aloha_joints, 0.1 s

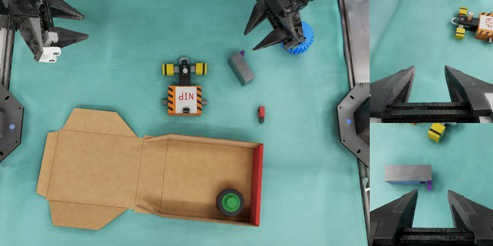R joints -56 10 37 57 52 -123, 202 -168 72, -29 60 -75, 89 45 2, 39. L joints 57 -23 63 -85 34 113, 188 213 155, 22 -80 -56, -97 -25 -2, 40. Camera -160 13 786, 22 -2 -98, -1 -100 2
[1.003, -0.404, 1.093, -1.486, 0.592, 1.971, 0.60, -0.981, 0.183, 0.646, 0.997, 0.913, -2.155, 0.59]

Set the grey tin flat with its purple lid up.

[1.048, -0.402, 1.105, -1.466, 0.620, 1.961, 0.61, -1.027, 0.220, 0.648, 1.004, 0.970, -2.227, 0.60]
